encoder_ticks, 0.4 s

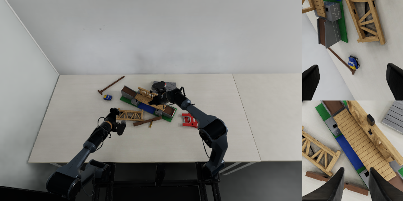R joints 35 105 -84 10 42 3, 386 -15 182, 41 36 -83, 46 -87 -15, 32. L joints -18 61 -27 29 16 74, 282 239 166, 74 -9 -67, -58 42 -70, 87. Camera -170 17 1070, 53 0 -85, -1 -100 -1
2448,3239,1096,2156,2521,2082,32,1839,2738,1739,2378,2234,2889,87

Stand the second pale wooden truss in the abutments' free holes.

2457,3230,1106,2174,2505,2078,32,1774,2932,1658,2480,2245,3104,86
